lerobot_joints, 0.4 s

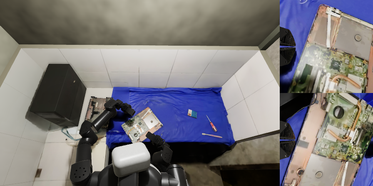R joints 19 -21 26 -137 55 63 58, 315 -148 62, 42 25 -87, 79 -58 22, 0. L joints -58 20 -69 -55 -15 -9 -63, 536 28 60, 1 -41 -91, -80 55 -26, 0. Camera 80 -48 1343, 47 1 -88, 2 -100 0
{"right_j1.pos": 19.3, "right_j2.pos": -20.6, "right_j3.pos": 25.6, "right_j4.pos": -136.8, "right_j5.pos": 55.0, "right_j6.pos": 62.9, "right_j7.pos": 58.4, "right_grip.pos": 0, "left_j1.pos": -58.3, "left_j2.pos": 20.4, "left_j3.pos": -69.3, "left_j4.pos": -54.8, "left_j5.pos": -15.2, "left_j6.pos": -9.5, "left_j7.pos": -62.7, "left_grip.pos": 0}

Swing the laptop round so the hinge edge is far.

{"right_j1.pos": 19.7, "right_j2.pos": -20.6, "right_j3.pos": 25.0, "right_j4.pos": -137.1, "right_j5.pos": 54.5, "right_j6.pos": 62.8, "right_j7.pos": 58.3, "right_grip.pos": 0, "left_j1.pos": -59.1, "left_j2.pos": 19.8, "left_j3.pos": -69.5, "left_j4.pos": -53.1, "left_j5.pos": -15.3, "left_j6.pos": -10.9, "left_j7.pos": -62.6, "left_grip.pos": 0}
